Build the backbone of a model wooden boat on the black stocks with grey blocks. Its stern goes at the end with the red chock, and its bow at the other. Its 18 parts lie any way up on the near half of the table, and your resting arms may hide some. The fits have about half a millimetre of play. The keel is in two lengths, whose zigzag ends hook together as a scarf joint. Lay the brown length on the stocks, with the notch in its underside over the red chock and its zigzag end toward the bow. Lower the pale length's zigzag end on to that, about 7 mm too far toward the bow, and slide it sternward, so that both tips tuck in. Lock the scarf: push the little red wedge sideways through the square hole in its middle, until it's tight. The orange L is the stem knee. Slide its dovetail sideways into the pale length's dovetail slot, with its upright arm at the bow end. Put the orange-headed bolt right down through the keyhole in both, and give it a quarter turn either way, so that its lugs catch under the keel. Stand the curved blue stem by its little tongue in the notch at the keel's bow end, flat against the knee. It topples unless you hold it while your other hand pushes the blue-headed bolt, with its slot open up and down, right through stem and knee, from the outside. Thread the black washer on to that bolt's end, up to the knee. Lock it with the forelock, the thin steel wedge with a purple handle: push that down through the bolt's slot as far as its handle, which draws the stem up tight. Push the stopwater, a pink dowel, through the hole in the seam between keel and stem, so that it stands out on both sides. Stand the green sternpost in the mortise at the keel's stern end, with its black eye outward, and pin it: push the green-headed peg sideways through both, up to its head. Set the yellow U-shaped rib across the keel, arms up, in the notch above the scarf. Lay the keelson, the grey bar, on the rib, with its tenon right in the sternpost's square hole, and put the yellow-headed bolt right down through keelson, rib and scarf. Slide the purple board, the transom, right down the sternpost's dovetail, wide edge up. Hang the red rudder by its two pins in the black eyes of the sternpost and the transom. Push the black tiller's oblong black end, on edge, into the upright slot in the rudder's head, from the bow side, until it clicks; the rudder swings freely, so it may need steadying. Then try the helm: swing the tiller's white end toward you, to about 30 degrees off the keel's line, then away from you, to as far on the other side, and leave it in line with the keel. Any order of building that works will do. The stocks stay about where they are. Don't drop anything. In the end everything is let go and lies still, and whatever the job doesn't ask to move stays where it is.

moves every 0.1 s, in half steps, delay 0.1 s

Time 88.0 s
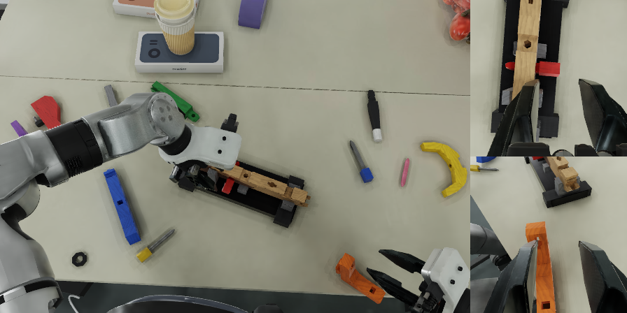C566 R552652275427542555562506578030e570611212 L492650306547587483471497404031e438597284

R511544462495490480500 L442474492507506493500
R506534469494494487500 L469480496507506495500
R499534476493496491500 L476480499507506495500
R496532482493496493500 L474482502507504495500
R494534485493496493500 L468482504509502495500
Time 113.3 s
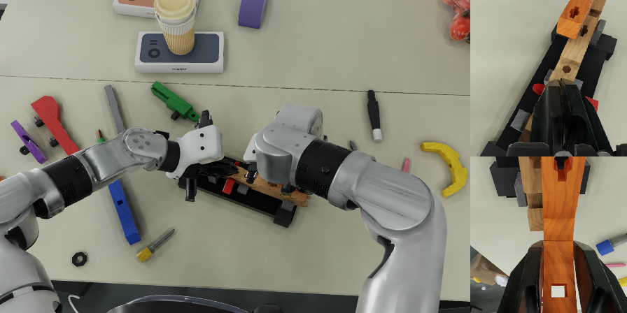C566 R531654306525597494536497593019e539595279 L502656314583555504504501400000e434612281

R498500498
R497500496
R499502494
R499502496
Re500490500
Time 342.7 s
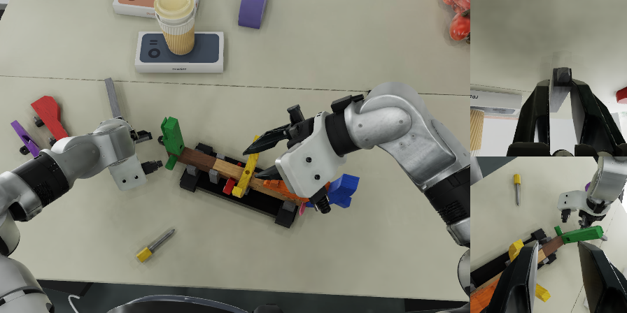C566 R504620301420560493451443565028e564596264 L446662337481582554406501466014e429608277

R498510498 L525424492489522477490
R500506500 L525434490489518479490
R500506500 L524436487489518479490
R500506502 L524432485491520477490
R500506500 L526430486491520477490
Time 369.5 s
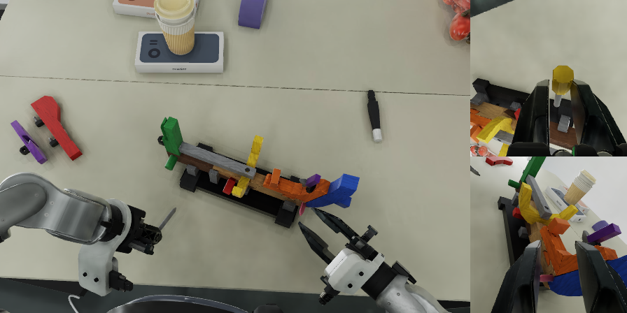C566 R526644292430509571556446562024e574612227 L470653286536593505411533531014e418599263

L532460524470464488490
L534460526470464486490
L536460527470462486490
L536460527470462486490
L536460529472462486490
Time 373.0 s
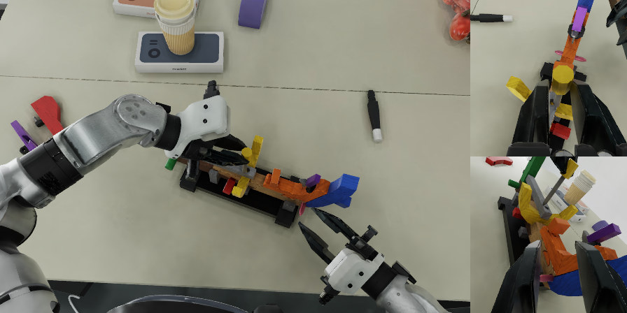C566 R526644292430509571556446562024e574612227 L506635311586552497498497400014e433608281

L505482507501496494490
L505482507503498495490
L505482507
L505482507
L505482507
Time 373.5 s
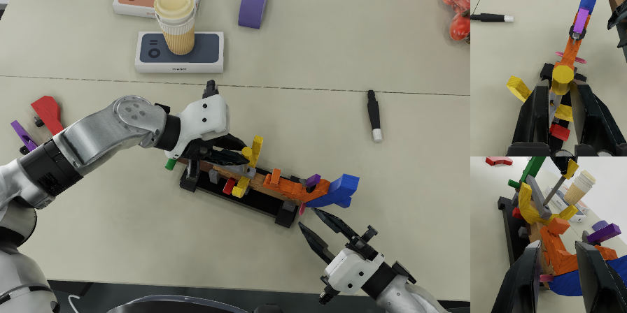C566 R526644292430509571556446562024e574612227 L506635311586551497499496400014e433609281

L505484505
L503488504
L502494502
L502496500
hold
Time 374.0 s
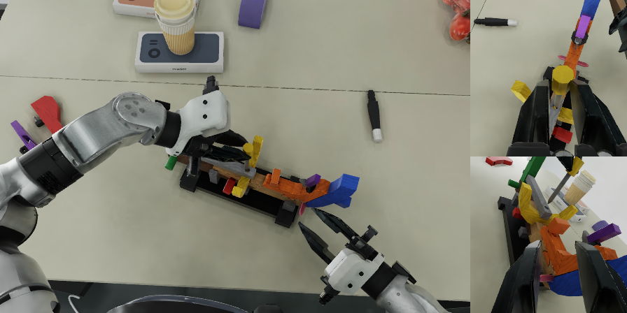C566 R526644292430509571556446562024e574612227 L506633312586550498499497400014e433608281

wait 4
L500502498502500498490
L500506498
L498508498504500497490
L498512500
L498512500
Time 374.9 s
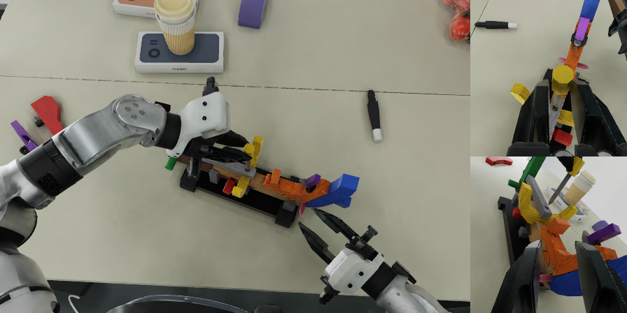C566 R526644292430509571556446562024e574612227 L507633312588548499499498400014e433609280

L498514502
L498516500
L498520500
L496522501
L496522501
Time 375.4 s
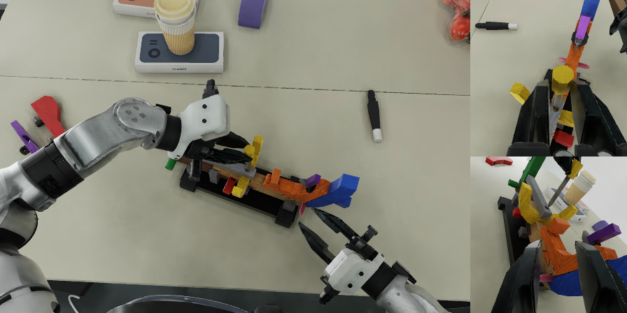C566 R526644292430509571556446562024e574612227 L507635312588548499499499400014e433610280

L496522501
L496518501
L498514500
L498512500
L498512498
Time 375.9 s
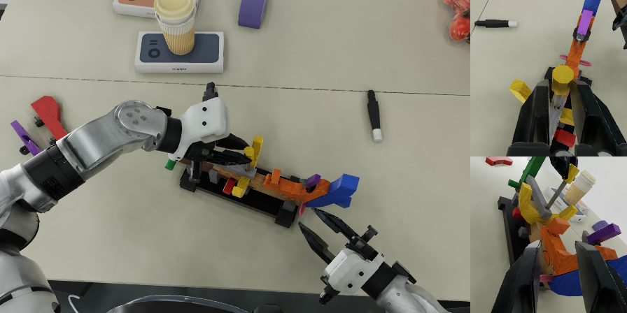C566 R526644292430509571556446562024e574612227 L507636312588548499499499400014e433611280

L496512499
L496512499
L498508498
L498506500
hold
hold
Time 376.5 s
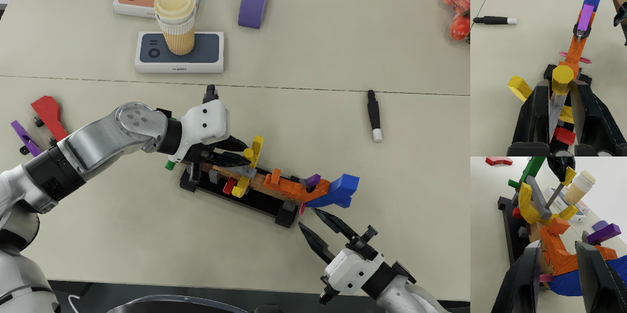C566 R526644292430509571556446562024e574612227 L506637312587549499500499400014e433611280

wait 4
L502500500502498500490
L502502500
L502502502
L502504502
L502506502
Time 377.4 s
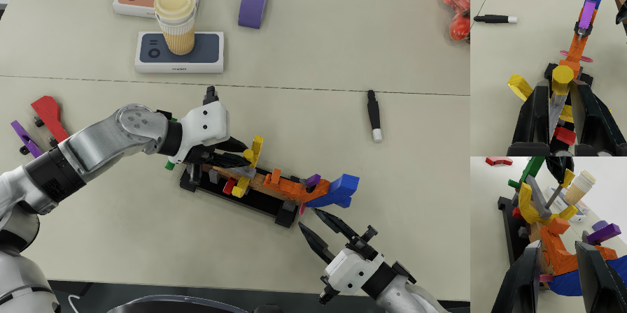C566 R526644292430509571556446562024e574612227 L506638312587549500500500400014e433611280

L500510502
L500512502
L500514502
L500516500
L500524500
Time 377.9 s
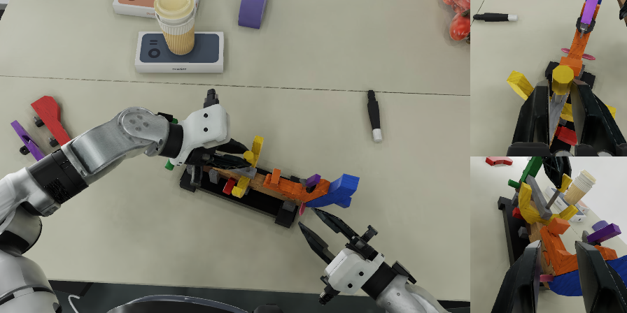C566 R526644292430509571556446562024e574612227 L506640312587548500500500400014e433613280

L502528500
L502520500
L500518500
L500518500
L500520500
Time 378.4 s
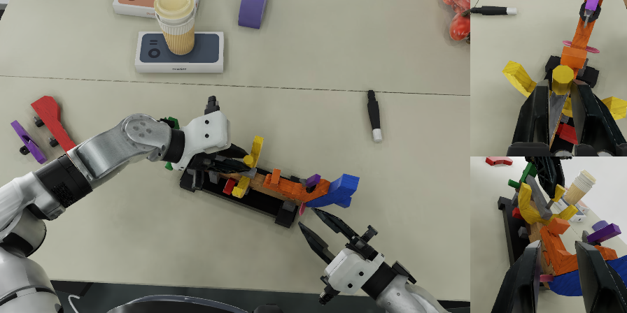C566 R526644292430509571556446562024e574612227 L506645312587549501501500400014e434615279

L502512500
L502510500
L502514498
L500512498
L500514498
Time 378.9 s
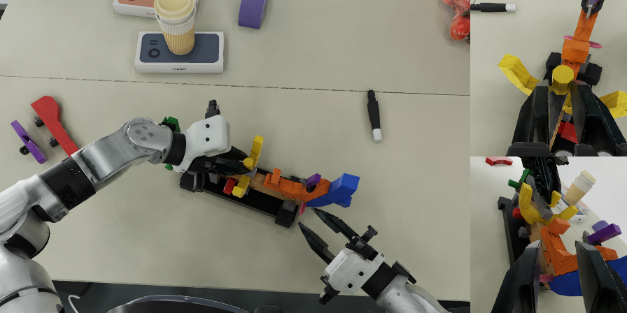C566 R526644292430509571556446562024e574612227 L507647312588548501500501400015e434616279

L502516498
L502516498
L500516498
L500508498
L500504498
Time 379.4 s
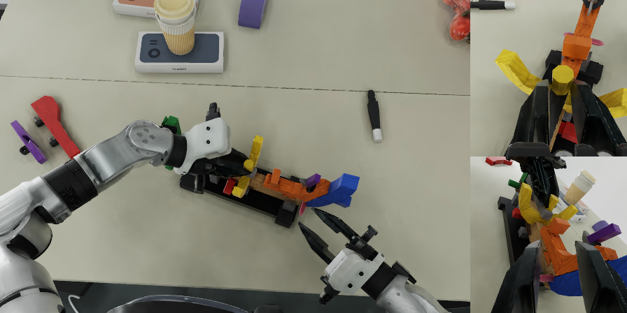C566 R526644292430509571556446562024e574612227 L507648312588548501500501400015e435617279

L500504498
L500504498
L500504498
L500504498
L500504498
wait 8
R497496496498498500500 L500500500500500500514
R493490495494496501500 L500500500500500498508
R483474490486492502500 L500498500500500498505
R474460487480490505500 L503488506
R460442491475486506500 L488484504
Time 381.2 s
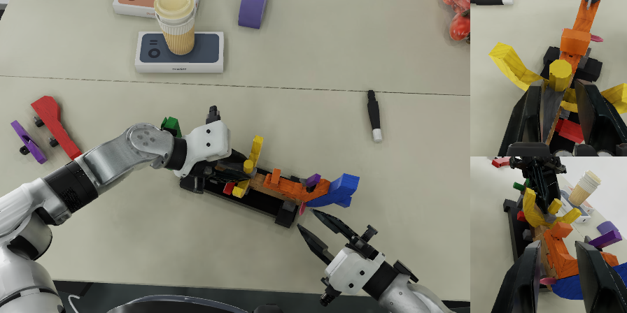C566 R524641290427514567553450568024e574607228 L507650312587549500501499400023e434617278

R451432499471484508500 L476478503
R464450503479488507500 L478478503
R463456513477490507500 L482474499502502498500
R459456526473488506500 L479472497
R463458527474488504500 L479474497504502499500
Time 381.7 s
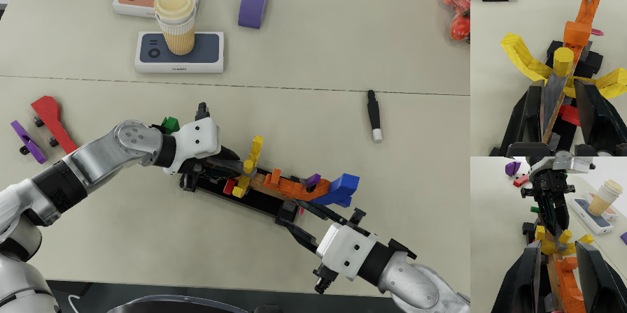C566 R515628292420521556546463581024e575599232 L501648313586551502502501400023e431615277

R466472535472488504500 L479472493506504503500
R468478549470488502500 L474468489511504507500
R469478555472488502500 L472468490513502508500
R476490562470490500500 L469456482516504512500
R479498568472490500500 L459450479518506516500
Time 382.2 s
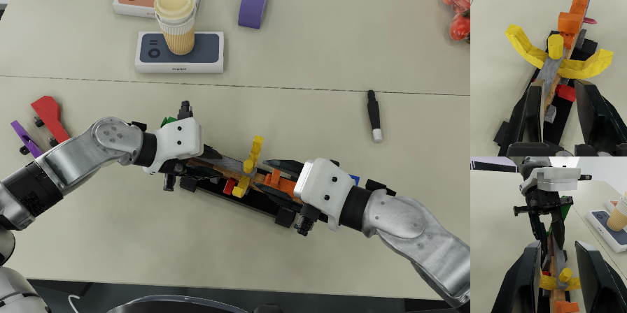C566 R506621301413527541536480591024e573604244 L494644310582557504500507400023e426609273

R479498568474492500500 L455448480518506516500
R486502562478496499500 L454450476516508516504
R490502556482496499500 L448448473515510520500
R489498554486496500500 L444450473517510522500
R490496548490496499500 L440454474517514524500
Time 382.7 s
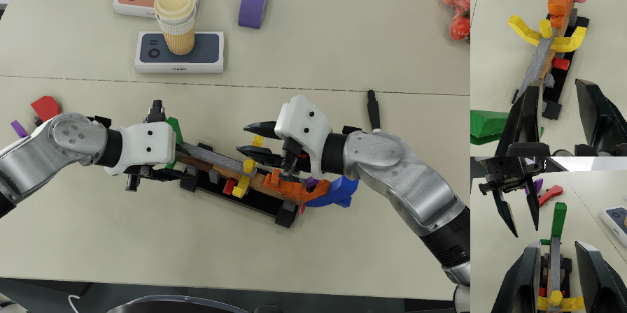C566 R500621313410531530530495595024e567607259 L481634306572569509495519402025e420598266

R492494542492498499500 L436458477518516526500
R492492531 L445464483517514522500
R493490525498498498500 L440470486518514526500
R494490517 L432474487518516530500
R496490513 L445478494515512524500
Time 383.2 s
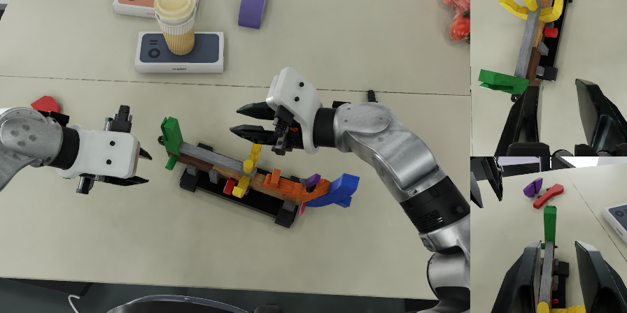C566 R499621319409533526528501596024e562607266 L468628302559580511480527406025e417590257

R497490508 L439484498515514524500
R497488506 L430488502518516530500
R497486505 L442490502513512524500
R497486505 L440500504512512527500
R497486505 L430506508514514530500
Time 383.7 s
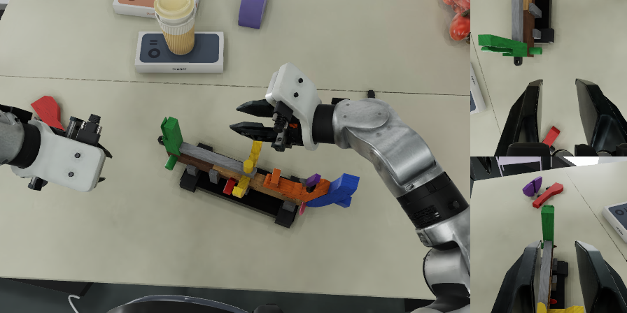C566 R499621319410534526528501596024e561607266 L456625301545588515466532412025e417586252

R497490505 L413516514518516540500
R498494502 L409522517518516542500
R498494502 L437518513510510529500
R500496500 L437522515510508529500
L434528521512508531500
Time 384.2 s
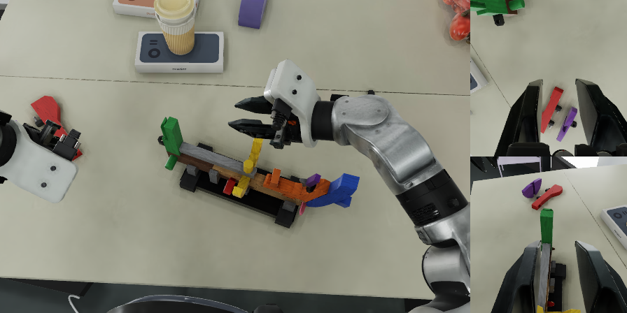C566 R498620320410533527528500596024e561606267 L442629304524595521449531420025e417586251

L442526520510508527500
L445530524510508527500
L439536529510508531500
L443534526510506529500
L443538528508504529500
